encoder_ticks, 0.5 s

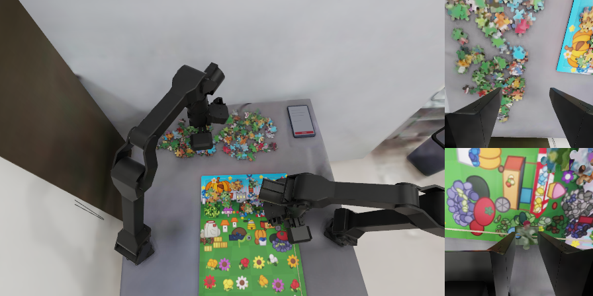R joints 18 71 39 -60 0 -25, 61 -158 40, -2 -3 -100, 100 6 -2, 23. L joints 23 117 114 -87 0 53, 319 93 152, 0 1 -100, -100 -4 0, 55. Camera -97 47 847, 46 -2 -89, -8 -100 -2
2252,2853,2490,1366,2045,1762,23,2313,3380,3345,1054,2044,2655,55

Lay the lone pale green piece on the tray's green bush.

2248,2885,2477,1415,2047,1767,18,2305,3405,3326,1090,2044,2654,56
